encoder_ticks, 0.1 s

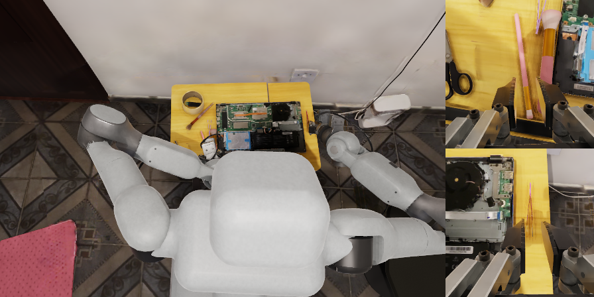R joints -46 23 -18 112 87 -25 37, 469 -280 75, 57 6 -82, 9 -100 0, 20. L joints -6 -56 91 -124 -113 -36 -85, 333 125 60, 47 15 -87, 29 -96 -1, 19. Camera -36 53 1285, 30 1 -95, 5 -100 0
1520,2308,1842,3326,3040,1760,2473,20,1982,1410,3079,642,765,1640,1085,19

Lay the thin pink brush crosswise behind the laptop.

1520,2308,1842,3326,3040,1760,2473,20,1991,1395,3070,655,772,1609,1058,19
